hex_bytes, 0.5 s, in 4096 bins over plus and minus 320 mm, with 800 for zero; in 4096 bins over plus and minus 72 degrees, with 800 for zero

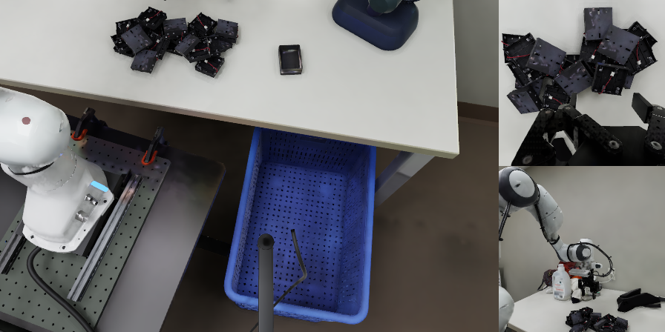R -248 680 760, 0 100 -5, -93 2 37, 78. Camera 831, 0 92 39, 100 0 0

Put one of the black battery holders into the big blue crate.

81684390181F8288861FB
